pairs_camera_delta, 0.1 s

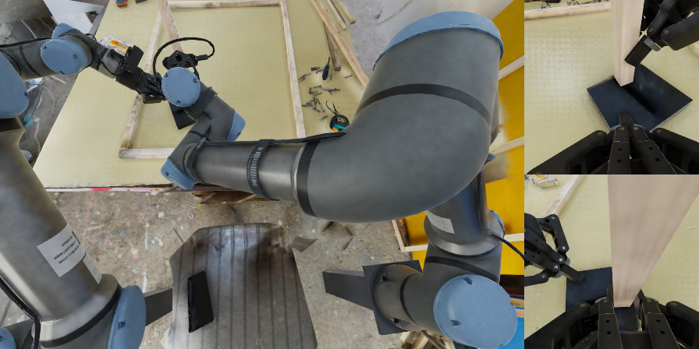R -231 -260 737, -21 -27 94, 96 -23 15, 25. L -315 -265 779, 74 36 57, -11 90 -42, 0. Camera 648, 5 -38 -93

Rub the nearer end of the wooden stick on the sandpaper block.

R: position x=+5 y=-2 z=-5 rotation rx=-0.5 ry=+0.2 rz=+0.1 grip=-25 | L: position x=+1 y=+4 z=+2 rotation rx=-0.4 ry=-0.1 rz=+0.2
